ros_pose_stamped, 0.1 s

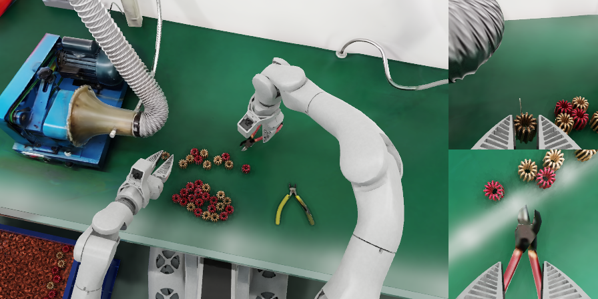R 563 -118 73, 0 1 -100, 67 74 0, 44. L 474 169 70, 76 -29 -57, -35 -94 1, 26. Camera 58 -17 1287, 34 1 -94, 3 -100 1
right_pose: {position: {x: 0.5627, y: -0.1179, z: 0.0729}, orientation: {x: -0.359, y: -0.933, z: -0.002, w: 0.001}}
right_gripper: {position: 0.0441}
left_pose: {position: {x: 0.4735, y: 0.1690, z: 0.0696}, orientation: {x: 0.873, y: -0.158, z: 0.454, w: 0.086}}
left_gripper: {position: 0.0260}

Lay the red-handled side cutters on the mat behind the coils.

right_pose: {position: {x: 0.5685, y: -0.0993, z: 0.0687}, orientation: {x: -0.431, y: -0.902, z: 0.001, w: -0.002}}
right_gripper: {position: 0.0379}
left_pose: {position: {x: 0.5018, y: 0.1493, z: 0.0707}, orientation: {x: 0.873, y: -0.156, z: 0.456, w: 0.080}}
left_gripper: {position: 0.0204}
